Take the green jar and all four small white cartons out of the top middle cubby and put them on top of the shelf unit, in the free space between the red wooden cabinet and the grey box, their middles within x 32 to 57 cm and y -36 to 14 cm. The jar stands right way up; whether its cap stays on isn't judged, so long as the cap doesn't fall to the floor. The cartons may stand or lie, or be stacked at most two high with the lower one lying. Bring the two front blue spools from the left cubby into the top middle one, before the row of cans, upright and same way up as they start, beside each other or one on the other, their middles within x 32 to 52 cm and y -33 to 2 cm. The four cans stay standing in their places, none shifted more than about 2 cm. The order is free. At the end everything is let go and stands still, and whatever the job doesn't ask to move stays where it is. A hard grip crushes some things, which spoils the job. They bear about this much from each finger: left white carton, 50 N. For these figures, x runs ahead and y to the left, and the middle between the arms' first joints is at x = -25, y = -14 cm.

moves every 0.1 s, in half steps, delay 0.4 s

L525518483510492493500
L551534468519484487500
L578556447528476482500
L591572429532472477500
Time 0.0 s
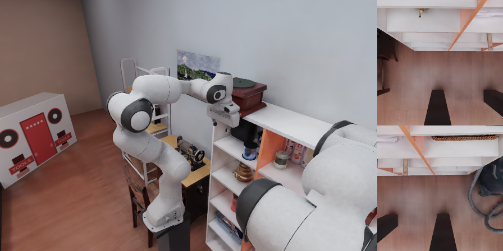C528 R638637372498600502559502419078e542579300 L543638494502600499561498421078e446580423

L598582419534470473500
L601586416535468470500
L599586420535466470500
L601584427535466470500
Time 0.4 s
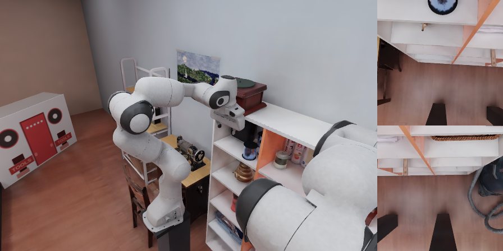C528 R638637372498600502559502420078e542579300 L552641492507599510567503426078e447580421

L598582443534468473500
L598578456534470478500
L597576469533472480500
L599572474531474481500
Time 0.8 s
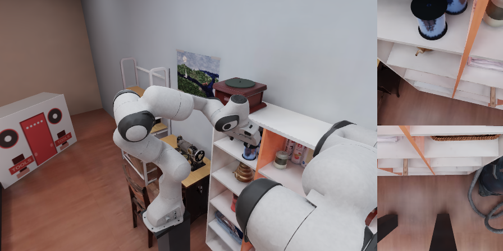C528 R638637372498600502559502420078e542579300 L568652478519593532579505439078e452580415

L606566484530474483500
L610560490530476483500
L619560503532476483500
L627560515535476485500
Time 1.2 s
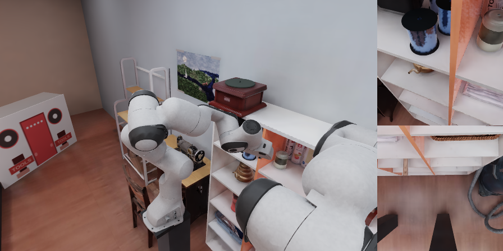C528 R638637372498600502559502420078e542579300 L582664469525581553588504453078e467581406

L631560535541476486500
L635560551548474486500
L634562562553474489500
L634566567557474490500
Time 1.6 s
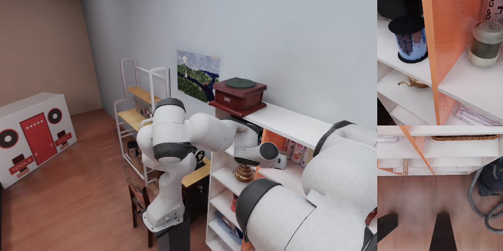C528 R638637372498600502559502420078e542579300 L598674466524571566594502465078e488587397

L626562561553476493500
L620560554549478493500
L609554546543482493500
L600550540536484492500
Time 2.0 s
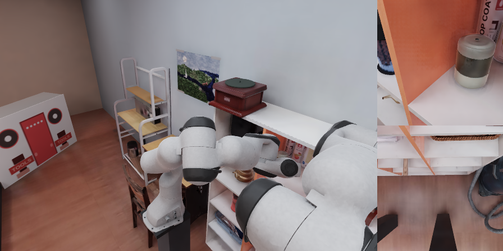C528 R638637372498600502559502420078e542579300 L617684472519559579597500477078e511603390

L571534527525488494500
L544520515515492496500
L521510507508494497500
L508502501503496497500
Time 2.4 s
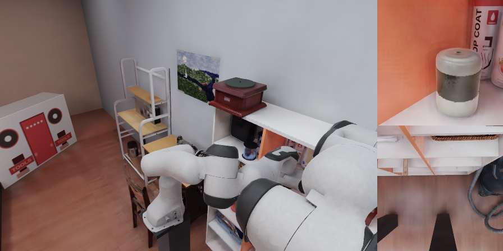C528 R638637372498600502559502420078e542579300 L633692480512540591599501486078e528625388

hold
hold
hold
hold
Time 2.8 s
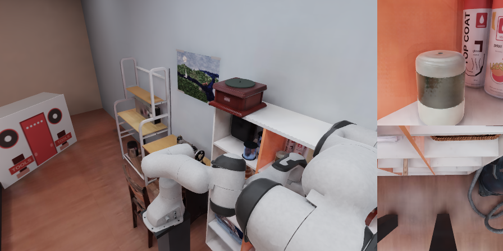C528 R638637372498600502559502420078e542579300 L640696482510532594599502489078e534636389

hold
hold
hold
hold
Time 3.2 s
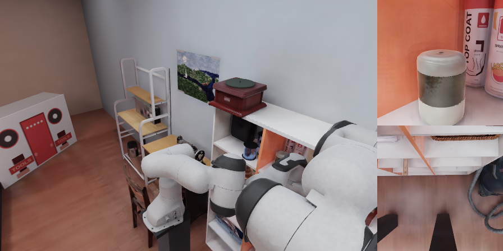C528 R638637372498600502559502420078e542579300 L640696482509533594600500490078e534636389

hold
hold
hold
hold
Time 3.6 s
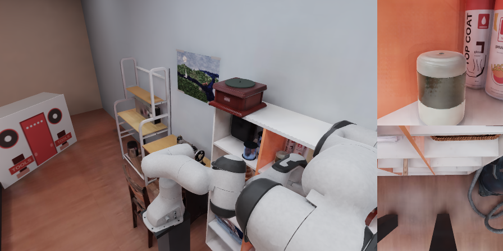C528 R638637372498600502559502420078e542579300 L640696482509532594600500491078e535637389

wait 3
L501508522504498500500
L506516546512496499500
L508522569516494498500
L513528583521494498500
L517526589518496499500
L516522591513500499500
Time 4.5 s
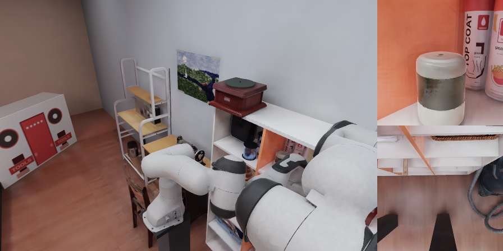C528 R638637372498600502559502420078e542579300 L640696483508531595600500491078e535639389

L517514584509502500500
L516508577504504500500e534514546
L514502566e530502542
L515498555
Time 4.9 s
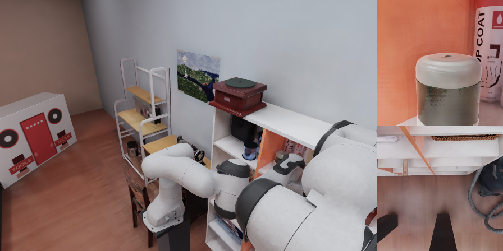C528 R638637372498600502559502420078e542579300 L640700495504525597600500495078e540645394

L514496541
L511496534504506502500
L511496520504506502500
L509496510504506502500
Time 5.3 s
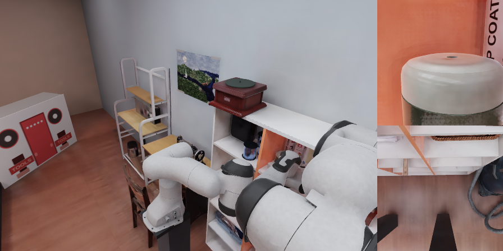C528 R638637372498600502559502420078e542579300 L641702508503523597600500497078e545649400

L509496504504506502495
L508496501504506502495
L506496501505506502490
L505496502505506502490
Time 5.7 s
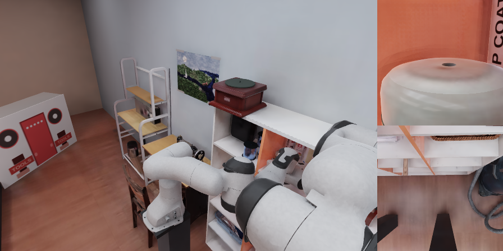C528 R638637372498600502559502420078e542579300 L642702513503523597600499497078e547649403

L505498502504506502495e502490505
L504498502502504501490e502490505
L499500502500502500495
L498498499497500501495
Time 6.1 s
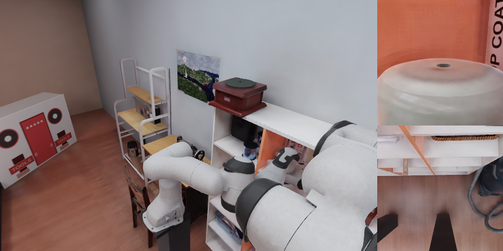C528 R638637372498600502559502420078e542579300 L642702513504523597600500496071e547649403

L497492492497498501495
L497484483497498501505
L494472469
L492460455
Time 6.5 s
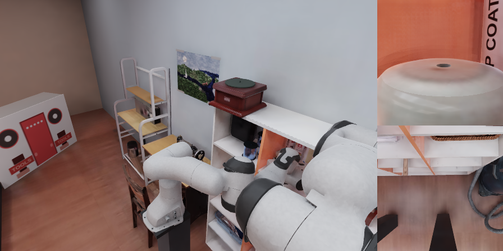C528 R638637372498600502559502420078e542579300 L643701513506520598600500494071e548649404

L490462458
L483468468
L480476482
L477484492
L478486495
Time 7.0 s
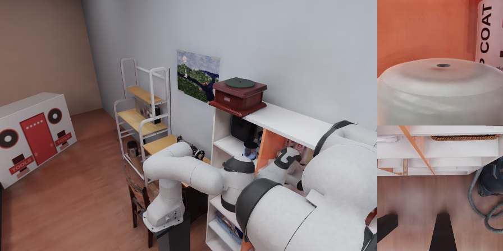C528 R638637372498600502559502420078e542579300 L644700511508521598600500492071e547648403

L480486495
L484488493
L489488491
L494492493
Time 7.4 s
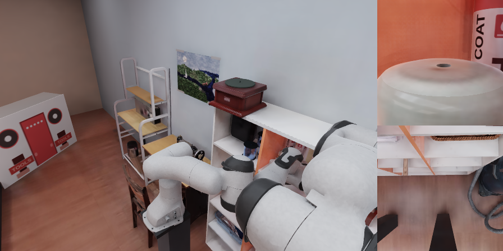C528 R638637372498600502559502420078e542579300 L644698508508521597600499492071e546646401

L497496497
hold
L501504503
L503504503
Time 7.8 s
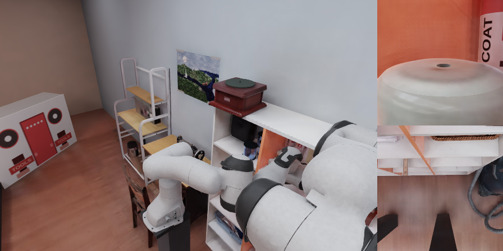C528 R638637372498600502559502420078e542579300 L642696508505521598600501494071e545645400

L504504502
L504504502
L504504502
L504504502
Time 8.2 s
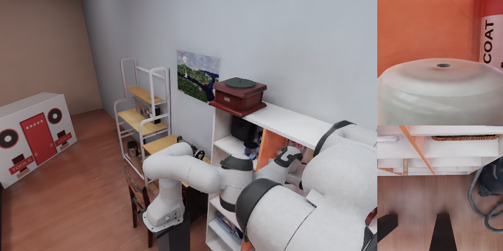C528 R638637372498600502559502420078e542579300 L642696507505522597600501495071e545644400

L504504502
L504504502
L504504502
L504504502
L504502502
L505502502
L505502504
L505502502
L505502502
L504500500
L504500500
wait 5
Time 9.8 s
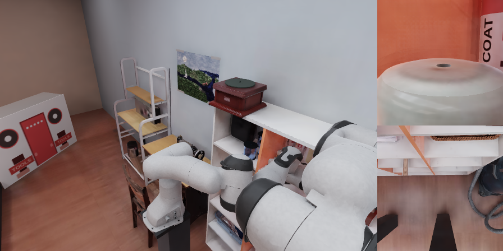C528 R638637372498600502559502420078e542579300 L642696507505522597600501494071e545644400

L476490470
L453482439
L425472403
L399464374
L376456355
L362454348494496499500
L355442359492496499500e340420398
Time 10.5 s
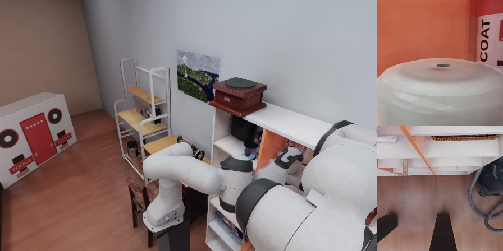C528 R638637372498600502559502420078e542579300 L641696504506521598600501493071e543644397

L354432371489498500500e334414415
L366406407488500501500
L377386436486504502500
L396368478484506506500
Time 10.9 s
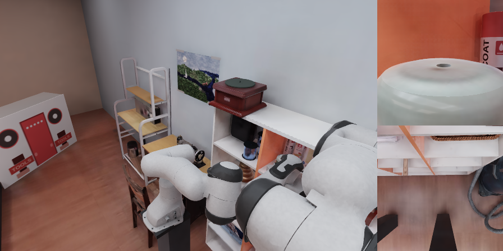C528 R638637372498600502559502420078e542579300 L630689484508517598600501491071e528640383

L413358507483510508500
L430358530484512511500
L440362541484516511500e424404523
L446366542484516511500e431410526
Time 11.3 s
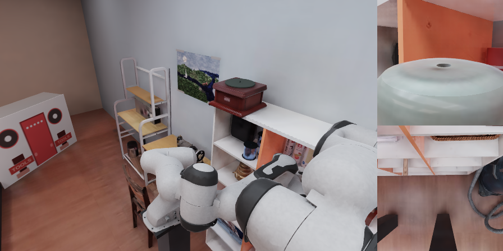C528 R638637372498600502559502420078e542579300 L616672468512514598599497488071e506632372

L451368542486518511500
L461374548489520510500
L470382557489522510500
L498414589489522510500
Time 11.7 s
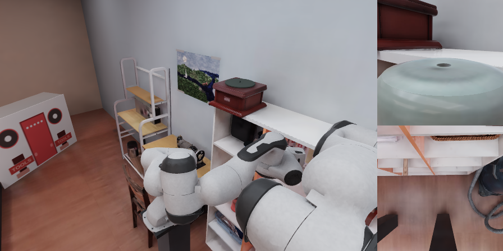C528 R638637372498600502559502420078e542579300 L609644470518515597598497482071e493621372

L522444617488520512500
L551490646486518511500
L574520662486516511500
L592536671487514510500
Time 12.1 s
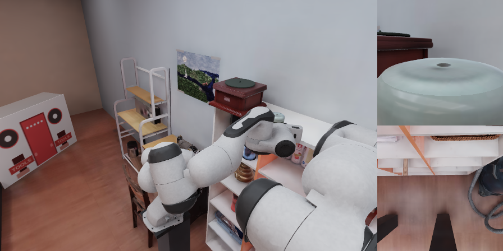C528 R638637372498600502559502420078e542579300 L605617476527515595596497473071e488613375

L600544669490514509500
L595546650490512507500
L585546628491510505500
L570546599490508502500
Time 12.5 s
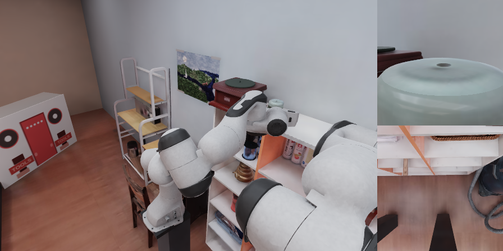C528 R638637372498600502559502420078e542579300 L610610495535516592594499465071e500605383

L560546577491506500500
L542542549492506499500e547504552
L528538530492504499500
L515534515493502497500
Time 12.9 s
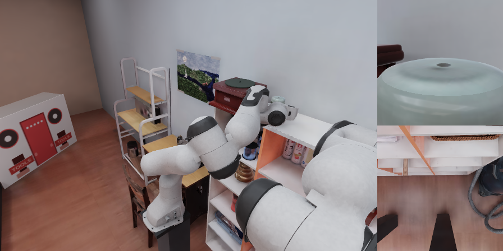C528 R638637372498600502559502420078e542579300 L623615519539518590592502460071e522602398

L507534510493500497500
L505526504494500495500
L502520505494500495500
L500514504496500494500
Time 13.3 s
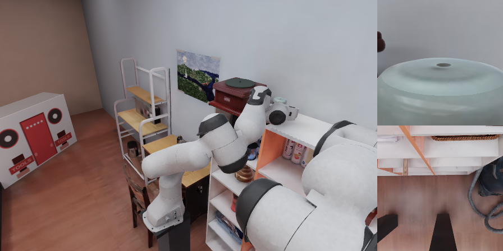C528 R638637372498600502559502420078e542579300 L629621527540520589591503458071e531604406

L499510506496500494500
L498510505496500494500
L498510505495498496500
L498510504
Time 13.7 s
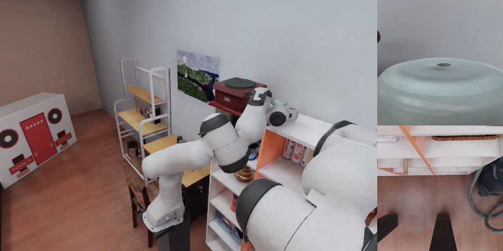C528 R638637372498600502559502420078e542579300 L630623528540521589591503458071e532604407

L497510501
L497506501
L496502498
hold
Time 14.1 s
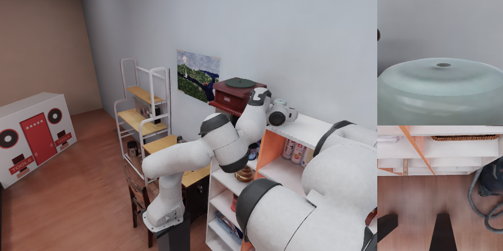C528 R638637372498600502559502420078e542579300 L630623528541521589591501458071e532604407

hold
hold
hold
hold
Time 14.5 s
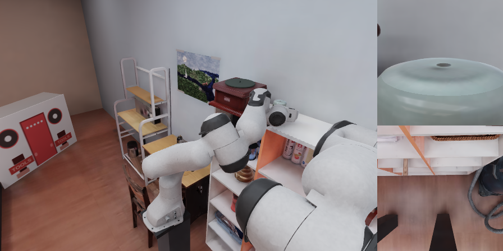C528 R638637372498600502559502420078e542579300 L630624528541522589591500458071e532604408

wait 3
R514514533511498490500 L499498497502500501514
R528528565523494478500 L499498497502500501508
R537546593532492468500 L498498499500500500506
R534560610536490468500
R534568616538490469500 L493502486
R535570617538490469500 L485504474
R534570616536492468500 L469498442497502501500
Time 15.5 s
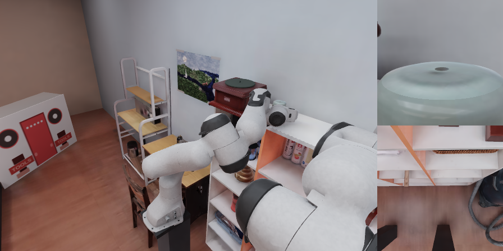C528 R642637377507599508560503420078e542579300 L630624528541522589591500458078e532604407

R531570612535494470500 L452490415497502503500
R522572613533500471500 L431488405487506510500
R513574613532506473500 L413490406477510516500
R501570601527512479500 L404500422463516523500
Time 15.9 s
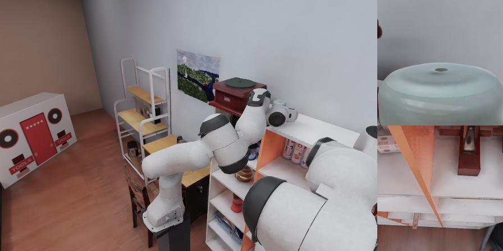C528 R648644393526592529565506424078e547577302 L629624526541522589591500458078e530604405

R495566590524514486500 L402516441452522529500
R494556567517516490500 L412536461443528534500
R497546551516518494500 L426552474441530535500
R497540545514520493500 L436568480442534537500
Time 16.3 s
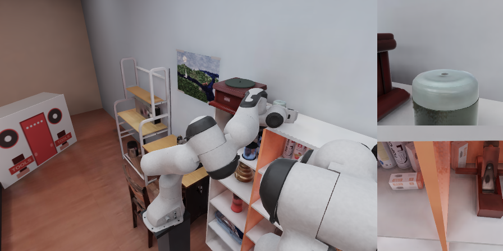C528 R651652410541579545567507426078e556572312 L620617512542522588590502456078e516599397

R496534544513520495500 L442570478444536536500
R492534547513522495500 L437572479451540535500
R490536552515522496500 L430572480458542534500
R485538557515526496500 L426580489469546530500
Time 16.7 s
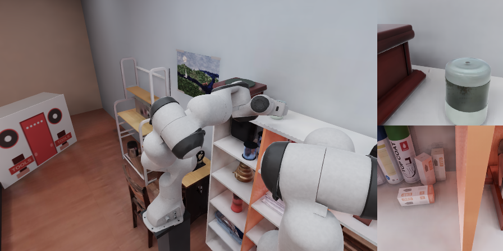C528 R648659421550571549563510423078e561571327 L603612505546543578586503449078e487583403

R483538558515528496500e439548611 L422588498474548528500
R481540562512532492500e408570617 L420602512484552521500
R481540562509536489500 L420612523488554517500
R483550573504542482500 L427616531495556511500
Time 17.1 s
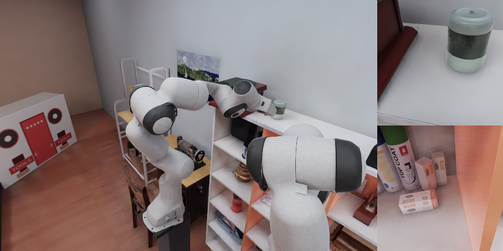C528 R645664428556567549556513418078e557574341 L591619503550567555574500433078e466575420

R485558587499548478500 L436618535500556504500
R497566604491548472500 L442618537504554502500
R512568615485548465500 L445616539504554502500
R526564614482544461500 L450610539504554500500
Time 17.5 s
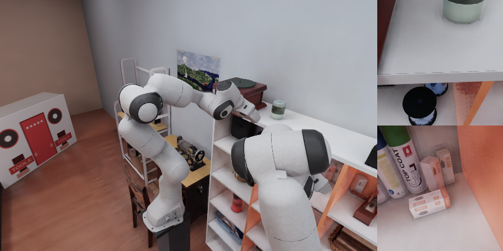C528 R640670438561563547546520414078e549581355 L579632507555576534554498416078e453575433

R534560610482540461500 L453604541503552497500
R539556605483534464500 L461600544505550494500
R540554601483532468500 L464596547505550489500
R535538575488522477500 L481592553505544480500
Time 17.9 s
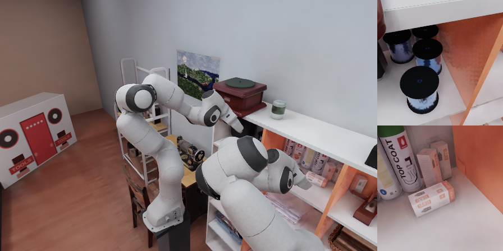C528 R636679453572562531529515405078e527604370 L568650514561577517529498404078e445577449

R529518548494514484500 L496586557505538474500
R522502523498508490500 L522584569503530460500
R516492507500506496500 L541584580502524451500
R512490503 L556578584501518444500
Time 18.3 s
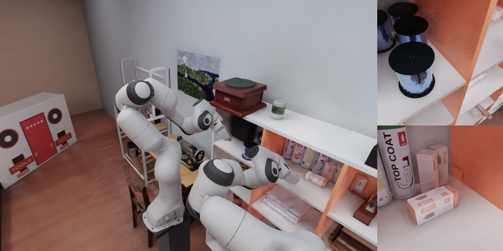C528 R638688467584553513514503401078e517634380 L560668521565576501504497400078e439583467

R509492504 L566572588499512438500
R507496503 L566558588499506438500
R505500504 L561548593501502439500
R504502502 L539522585504498456500
